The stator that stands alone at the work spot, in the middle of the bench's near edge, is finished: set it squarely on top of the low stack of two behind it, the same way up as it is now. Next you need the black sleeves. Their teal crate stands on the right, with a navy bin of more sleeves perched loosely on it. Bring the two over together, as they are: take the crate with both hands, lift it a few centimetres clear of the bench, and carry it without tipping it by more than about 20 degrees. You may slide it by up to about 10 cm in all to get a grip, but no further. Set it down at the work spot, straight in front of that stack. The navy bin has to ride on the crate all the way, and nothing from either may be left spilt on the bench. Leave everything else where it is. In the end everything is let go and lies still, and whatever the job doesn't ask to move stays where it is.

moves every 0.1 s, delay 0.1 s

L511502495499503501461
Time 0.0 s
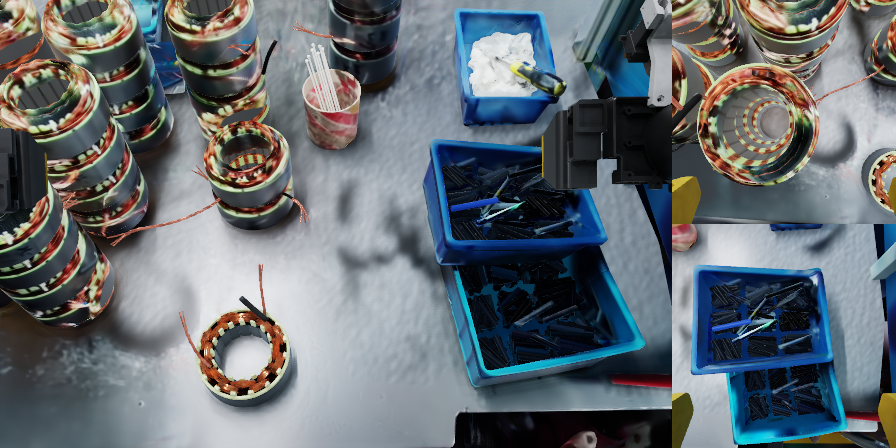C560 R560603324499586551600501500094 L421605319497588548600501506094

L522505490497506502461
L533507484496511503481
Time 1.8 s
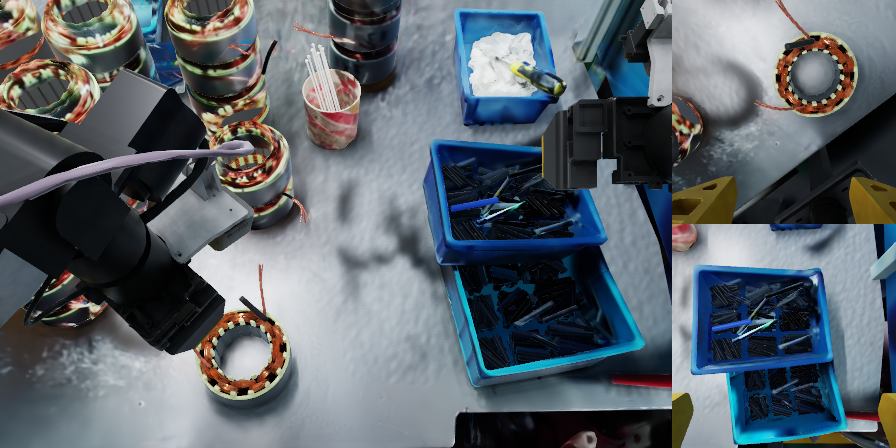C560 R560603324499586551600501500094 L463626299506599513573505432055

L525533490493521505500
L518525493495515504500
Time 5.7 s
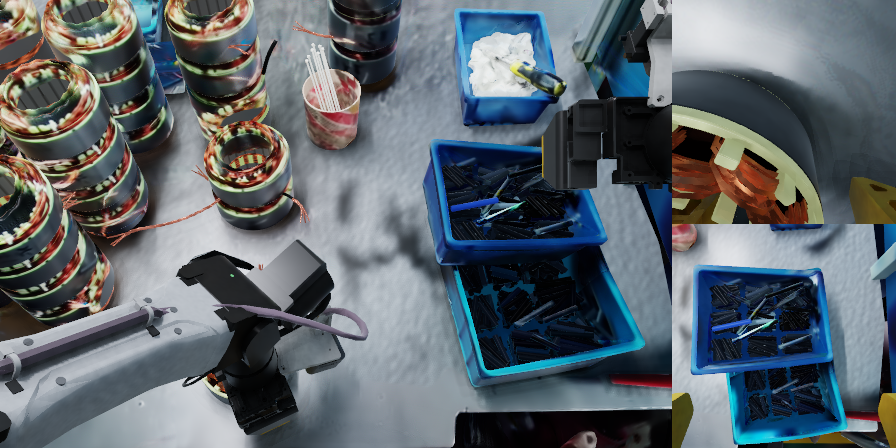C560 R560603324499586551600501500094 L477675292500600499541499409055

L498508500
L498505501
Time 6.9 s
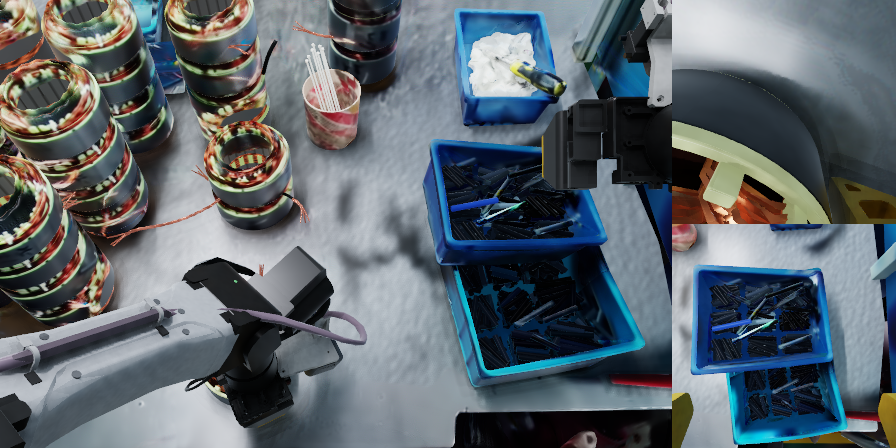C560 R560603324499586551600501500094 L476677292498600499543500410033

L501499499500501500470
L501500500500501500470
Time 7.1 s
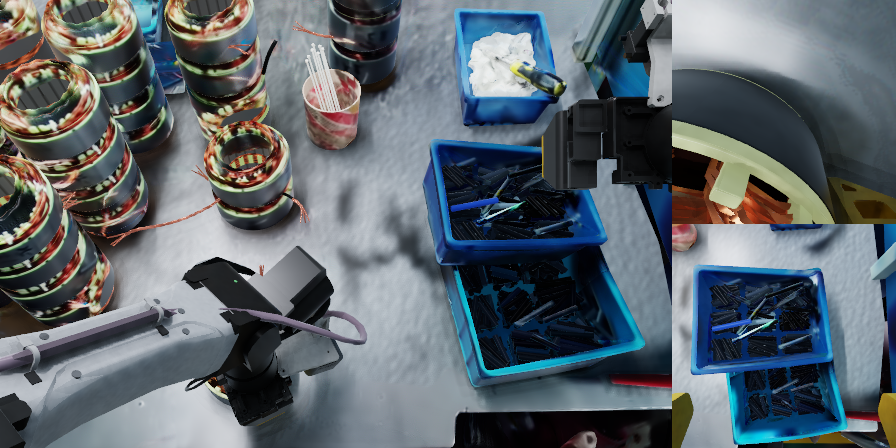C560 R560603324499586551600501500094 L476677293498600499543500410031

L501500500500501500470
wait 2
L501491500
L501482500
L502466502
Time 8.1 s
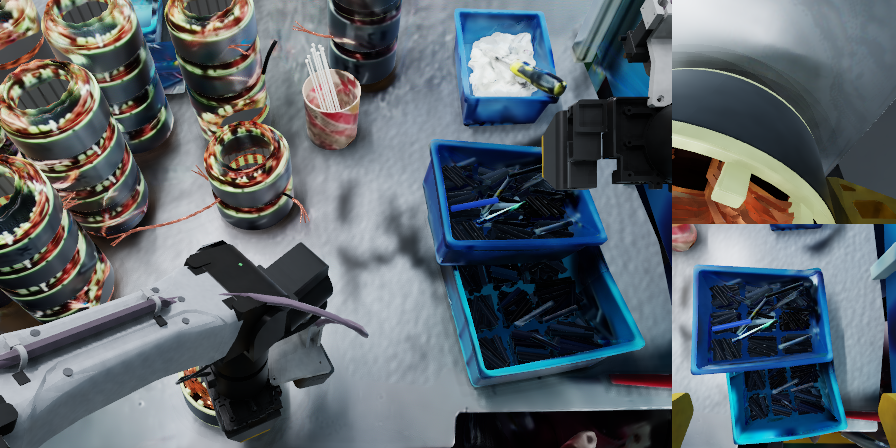C560 R560603324499586551600501500094 L473669286490598486543491410031

L513442537515501490490
L505446537512500493490
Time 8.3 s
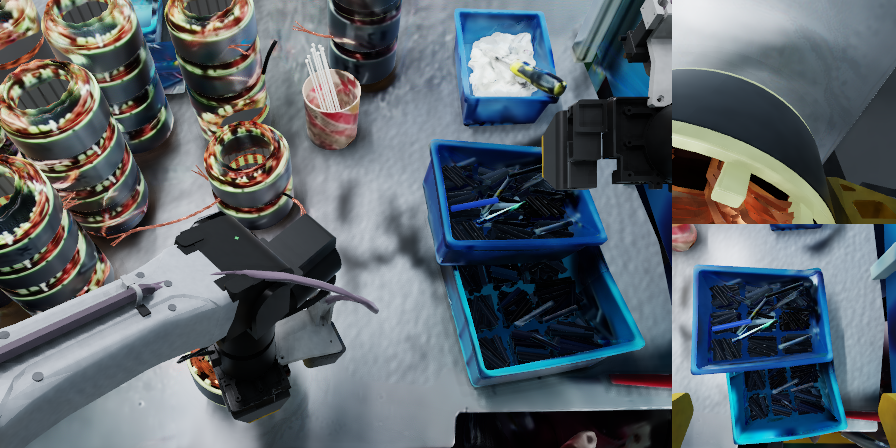C560 R560603324499586551600501500094 L476662290494599489541493409031

L503455533511500495490
L506467529511501494490
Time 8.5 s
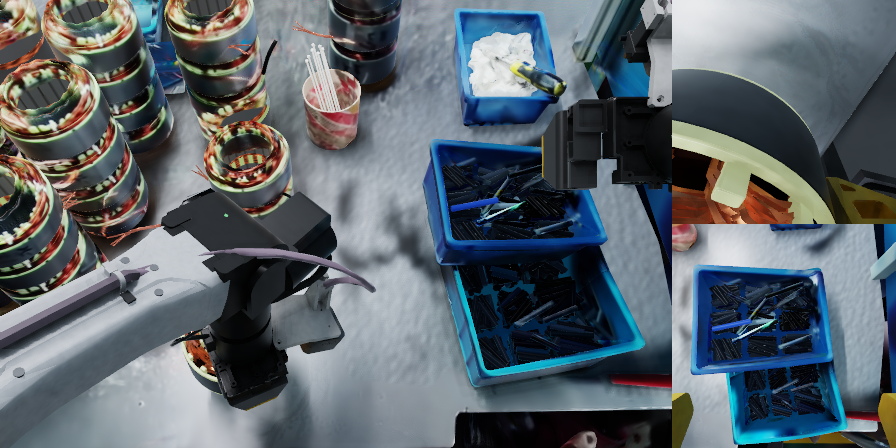C560 R560603324499586551600501500094 L476657292495599489542492409031

L504476521510501496490
L502478517509500497490
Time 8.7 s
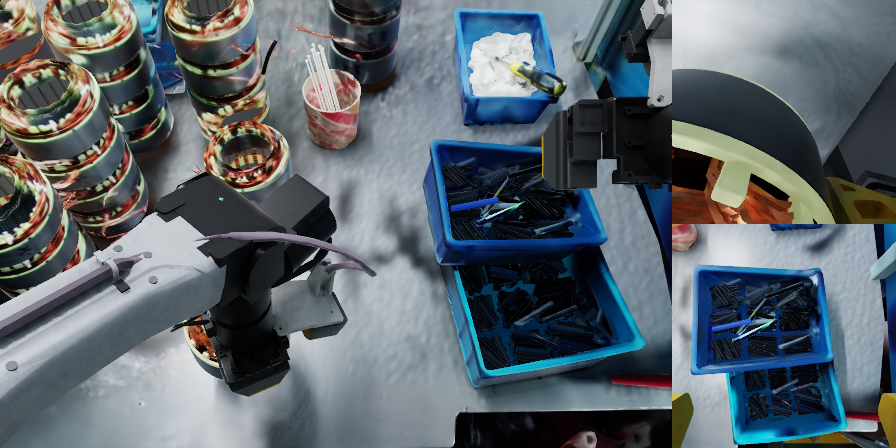C560 R560603324499586551600501500094 L476655294496599491541493409031

L502477517510499496490
L502477518510499496490
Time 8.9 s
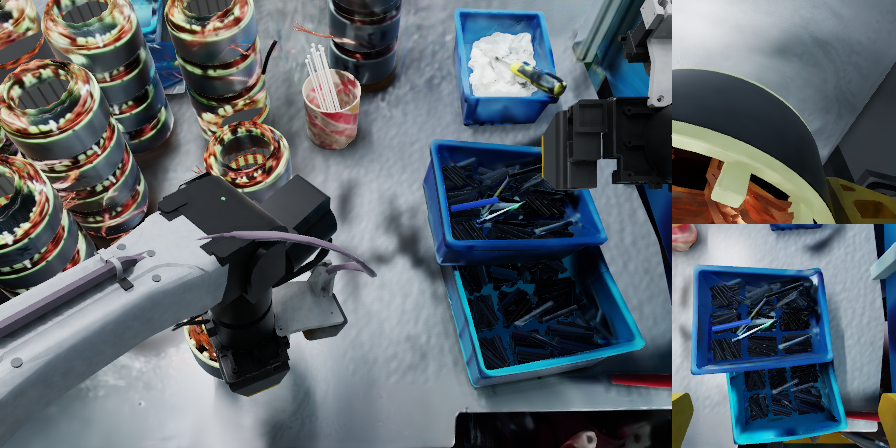C560 R560603324499586551600501500094 L476655294496599490540493409031

L502479517510499496490
L501482513508500497490
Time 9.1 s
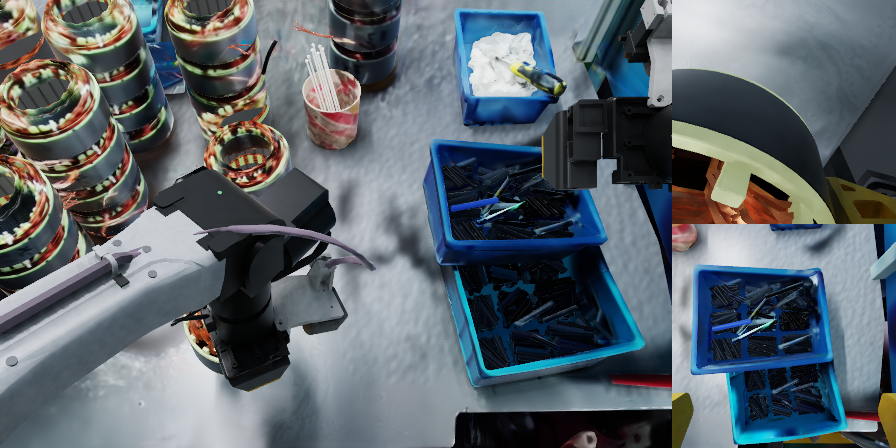C560 R560603324499586551600501500094 L477654296497600492541494409031

L500487507506500498490
L500491503504500499490
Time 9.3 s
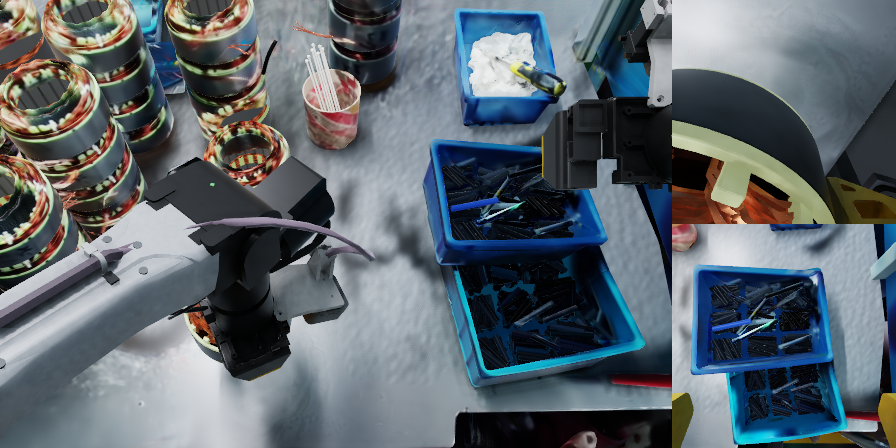C560 R560603324499586551600501500094 L477651298498600496541497409031

L500495501
hold
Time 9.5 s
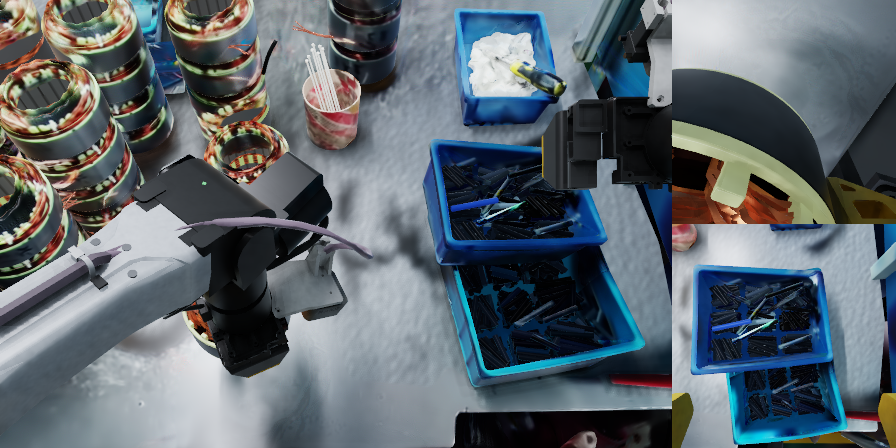C560 R560603324499586551600501500094 L477650298499600498541498409031

hold
hold
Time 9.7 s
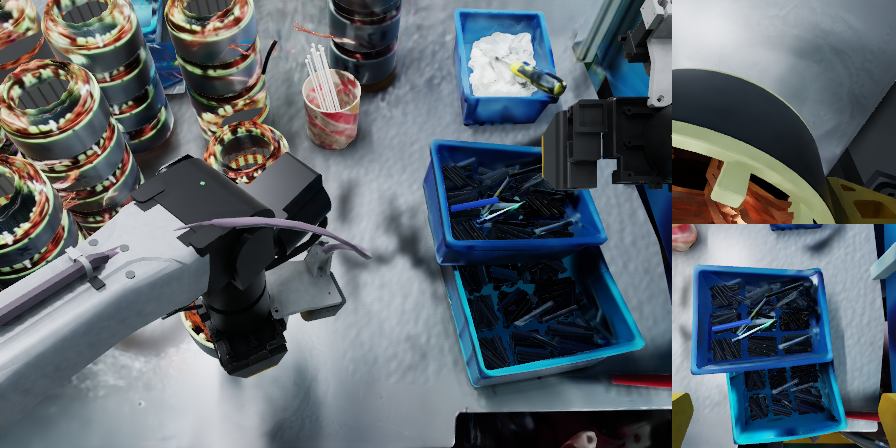C560 R560603324499586551600501500094 L476650298498600498541499409031

hold
L500489511
L500479522
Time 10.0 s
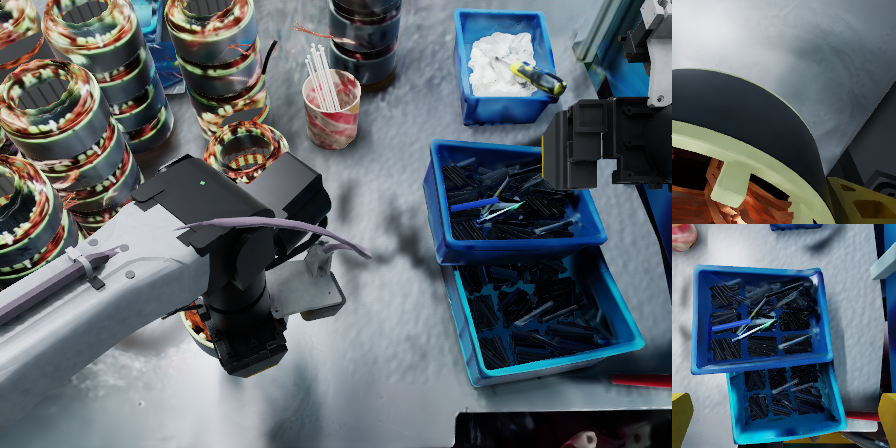C560 R560603324499586551600501500094 L476649298498600498541499409031

L500477535
L501485542
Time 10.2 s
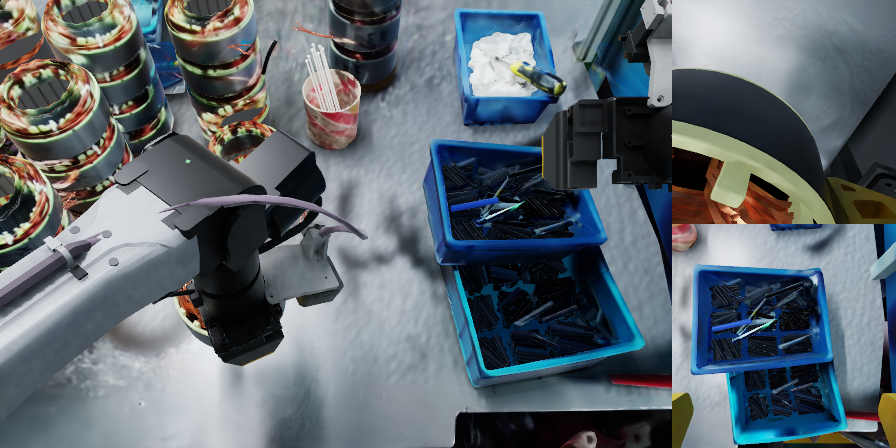C560 R560603324499586551600501500094 L476643302500600500542500409031

L499495538497502502490
L497501538496502502490
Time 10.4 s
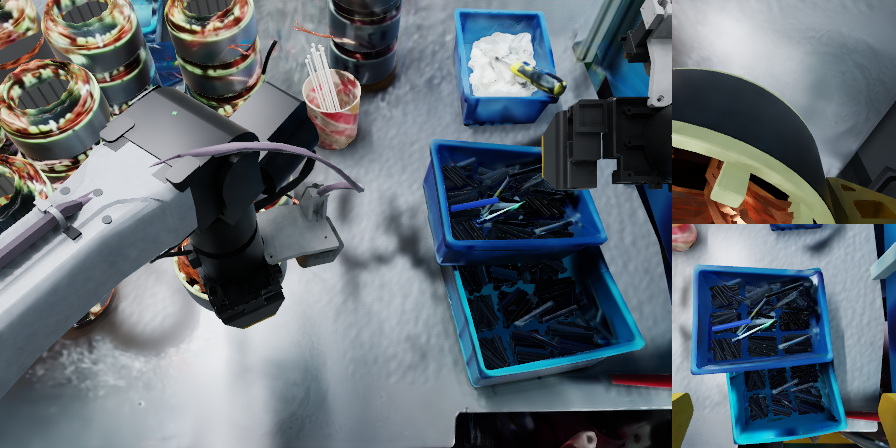C560 R560603324499586551600501500094 L476638309501600502543501410031

L498503540496502501490
L499504540497502501490
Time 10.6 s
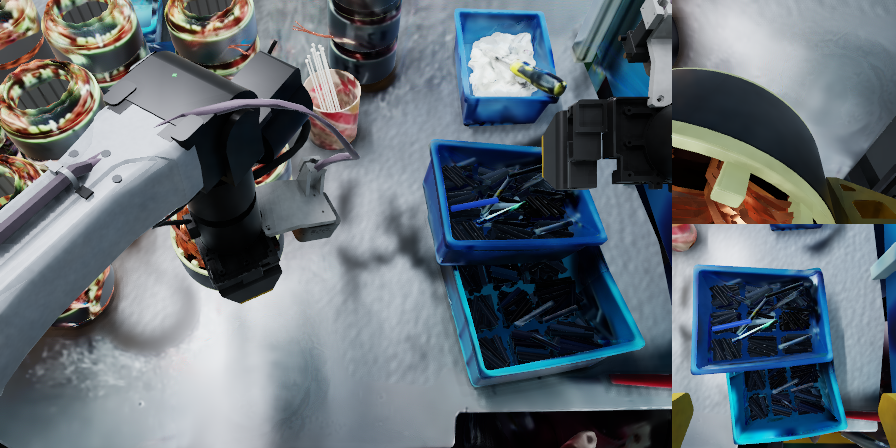C560 R560603324499586551600501500094 L475637315500600501543501410031

L500507541497503500490
L499509541497503500490
